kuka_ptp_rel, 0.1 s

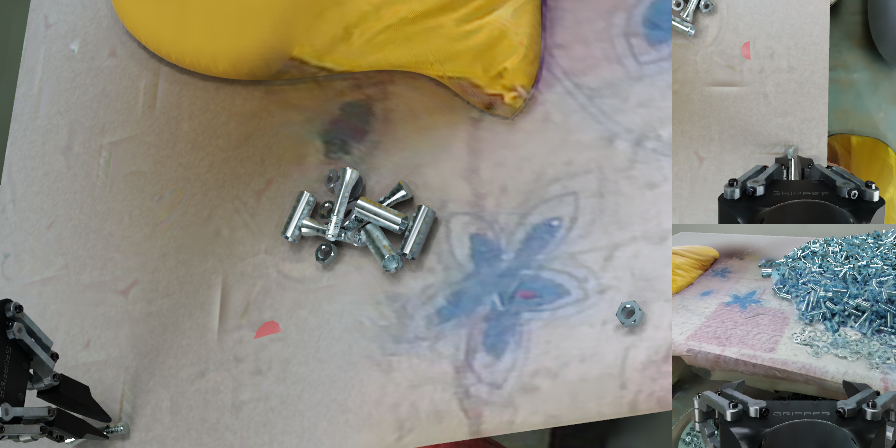R joints -112 77 72 135 20 -33 -39, 297 -330 111, 78 23 -58, 26 -96 -3, 103. L joints 115 57 -27 -91 -57 -2 31, 430 408 17, 0 0 -100, -100 1 0, 11. Camera 109 -233 710, 46 49 -74, 4 -84 -54

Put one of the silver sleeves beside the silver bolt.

L: PTP_REL {A1 -0.12, A2 1.15, A3 -0.68, A4 0.41, A5 0.08, A6 -0.37, A7 1.10}
L: GRIP(38.3)
